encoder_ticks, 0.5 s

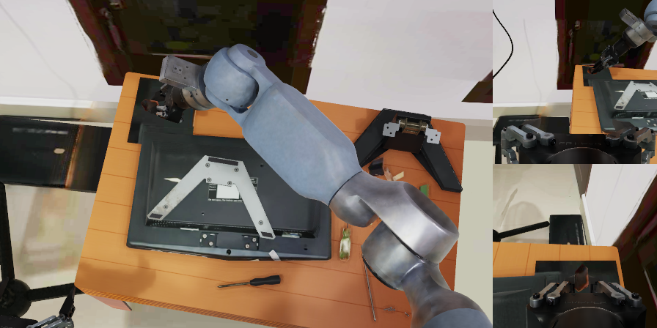R joints -10 92 -20 44 -6 -31 -45, 631 157 26, 24 53 -81, 95 -29 9, 20. L joints 112 -78 -72 -136 -19 34 40, 292 327 188, 78 -22 -59, -25 -97 4, 103. Camera 153 29 1135, 29 -3 -96, -12 -99 0
1937,3091,1822,2544,1984,1699,1537,20,3319,1155,1228,501,1835,2437,2504,103

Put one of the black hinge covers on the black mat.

1959,3092,1761,2508,2051,1717,1569,33,3319,1155,1228,501,1835,2437,2504,103
